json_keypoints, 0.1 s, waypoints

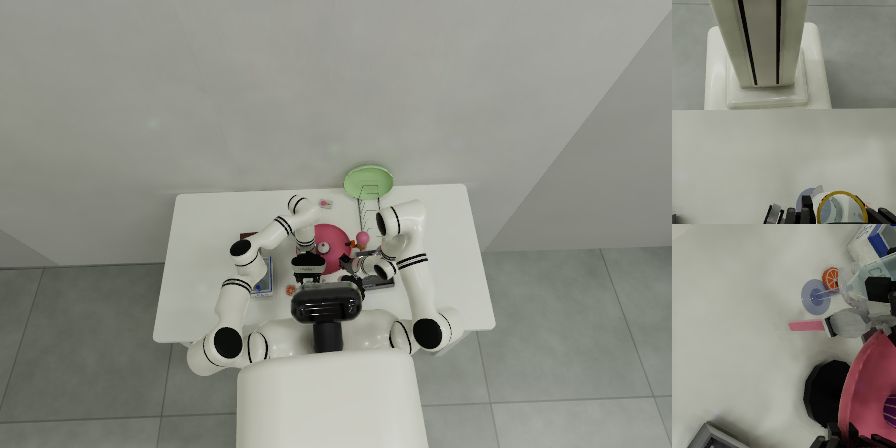R 334 -68 116, 37 35 -86, 64 57 51, 6. L 274 55 143, -33 4 -94, 8 100 2, 34. Camera -187 -10 1438, 46 -3 -89, -9 -100 -1
{"right": {"points": [289.3, -109.3, 218.9, 325.4, -75.3, 108.8, 342.3, -60.2, 122.2]}, "left": {"points": [314.3, 50.4, 256.3, 276.2, 82.2, 143.8, 272.0, 28.4, 142.9]}}

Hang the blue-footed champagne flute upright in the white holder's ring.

{"right": {"points": [289.9, -108.1, 219.6, 327.3, -73.4, 110.5, 340.2, -61.8, 120.5]}, "left": {"points": [314.0, 50.4, 252.2, 274.6, 65.3, 139.4, 273.2, 45.4, 139.0]}}
